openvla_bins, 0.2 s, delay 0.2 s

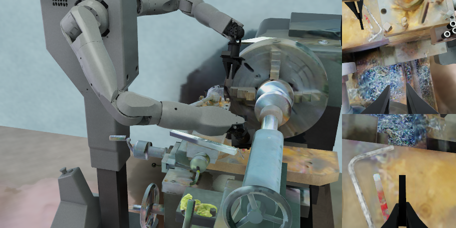R 335 138 1849, 36 45 82, 93 -13 -34, 9. L 276 -174 1980, -13 99 0, -89 -12 43, 19. Base. Camera 1896, 0 -91 -42

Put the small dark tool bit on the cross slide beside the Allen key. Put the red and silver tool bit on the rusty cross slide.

129 128 129 128 128 127 0 128 128 128 128 128 128 57 128 128 128
